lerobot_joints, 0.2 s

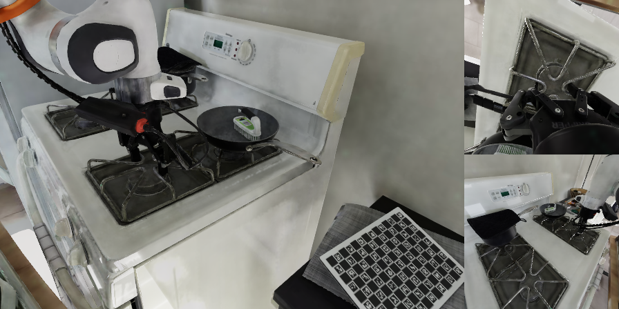R joints 13 -10 -11 -162 -4 153 -5, 370 19 24, 0 1 -100, -18 98 0, 75. Camera 62 -462 403, 66 53 -53, 64 -77 4
{"j1.pos": 12.5, "j2.pos": -9.8, "j3.pos": -10.7, "j4.pos": -161.6, "j5.pos": -4.4, "j6.pos": 152.7, "j7.pos": -5.0, "grip.pos": 86}

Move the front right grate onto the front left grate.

{"j1.pos": 12.4, "j2.pos": -10.5, "j3.pos": -10.7, "j4.pos": -161.8, "j5.pos": -4.6, "j6.pos": 152.2, "j7.pos": -4.9, "grip.pos": 57}
